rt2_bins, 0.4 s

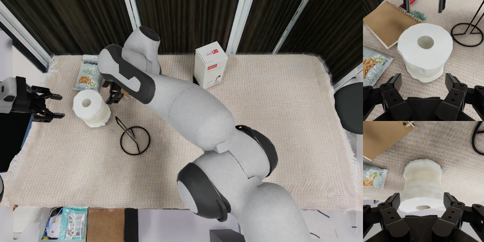R 639 272 138, -18 63 -76, -96 -27 0, 72. L 590 450 137, 19 -63 -75, -96 -28 -1, 72. Camera 212 -20 885, 37 0 -93, -3 -100 -1

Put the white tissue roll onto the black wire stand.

0 127 126 107 128 128 128 39 126 125 108 128 129 129 40
